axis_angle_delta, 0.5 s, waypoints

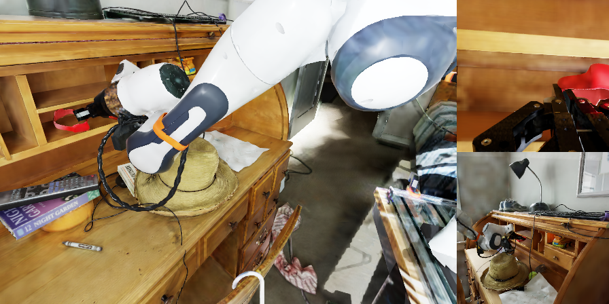R 920 -7 198, 90 -17 -40, 17 98 -3, 2. Camera 385 461 439, 24 -84 -48, -95 -31 6

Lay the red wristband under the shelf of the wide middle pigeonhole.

position: 1.9 -0.3 -0.6; rotation: 0.74 -0.65 -0.16 1.8; gripper: 0.0
